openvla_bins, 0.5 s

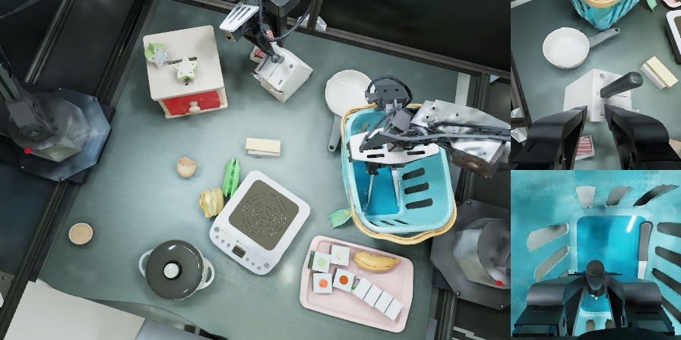R 243 -10 671, 1 23 97, 100 -5 1, 14. L 41 -248 657, 46 54 70, -66 74 -14, 20. Camera 719, 1 -23 -97

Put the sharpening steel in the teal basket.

127 125 135 128 128 128 0 128 128 128 128 128 128 81
